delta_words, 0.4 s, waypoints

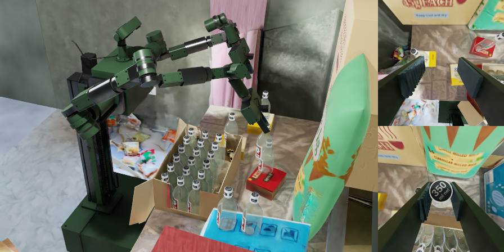R 305 970 1407, 56 82 -11, -19 -1 -98, 28. L 282 936 1802, 45 88 -14, -31 0 -95, 52. Camera 1303, 0 56 83, 100 0 0

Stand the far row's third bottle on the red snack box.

R right 35 down 91 near 6 tipaway 0 close 28 L left 2 down 2 near 1 tipaway 0 open 1
